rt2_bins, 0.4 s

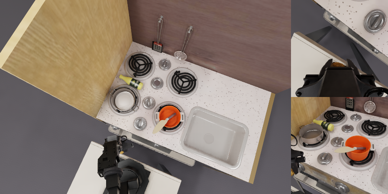R 94 68 74, -4 -4 -100, 60 -80 0, 29. Camera 144 -15 772, 23 11 -97, 40 -91 -1

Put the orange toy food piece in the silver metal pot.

0 168 145 137 129 126 124 210
